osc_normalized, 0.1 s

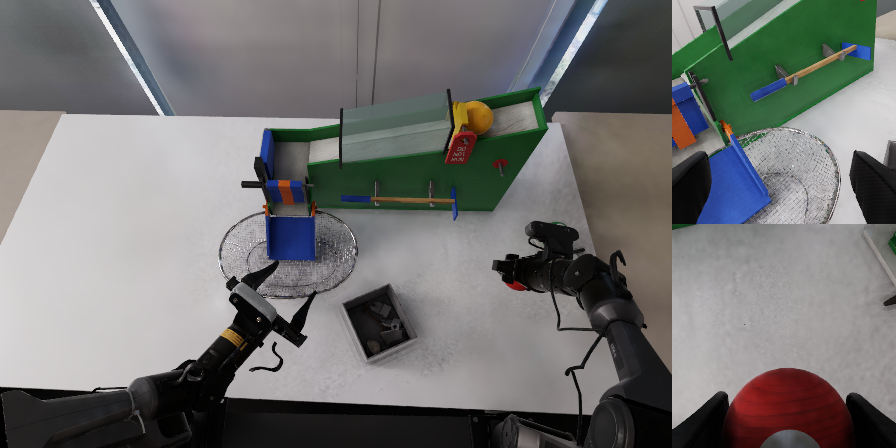R 306 -331 113, 41 8 -91, -11 -98 -13, 65. L 230 110 193, 83 -51 -23, -55 -82 -19, 82. Camera 3 0 875, 46 5 -89, 6 -100 -2

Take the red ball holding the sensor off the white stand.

[-0.015, 0.087, 0.020, 0.019, -0.015, 0.070, -0.07, -0.013, -0.062, 0.002, 0.012, -0.036, -0.066, -0.65]
